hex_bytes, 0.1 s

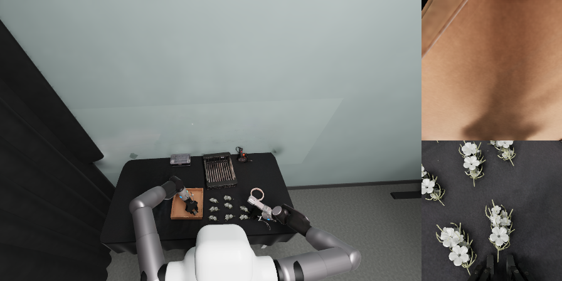R 249 1262 443, -50 79 35, 58 1 81, 15. L -117 1261 444, 36 87 -35, 72 -1 70, 18. Camera 1277, -1 76 65, 100 1 0

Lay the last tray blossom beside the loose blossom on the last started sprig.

800800800800800800C7A7F980D7E97F1808805E9A
